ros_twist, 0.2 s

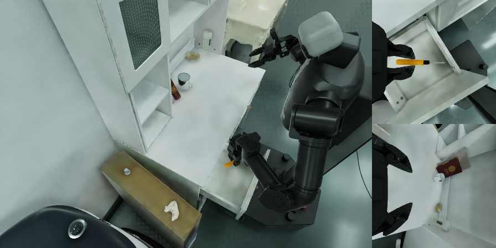R 375 -331 216, 78 23 -59, 27 -96 -3, 92. L 199 188 -56, -5 -7 -100, -84 54 1, 20. Camera 160 805 1118, 28 -50 -82, -87 -49 0

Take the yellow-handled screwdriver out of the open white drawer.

right_twist: {linear: {x: 0.000, y: 0.000, z: 0.000}, angular: {x: 0.00, y: 0.00, z: 0.00}}
right_gripper: {position: 0.092}
left_twist: {linear: {x: 0.024, y: 0.025, z: 0.241}, angular: {x: 0.03, y: -0.01, z: 0.75}}
left_gripper: {position: 0.000}
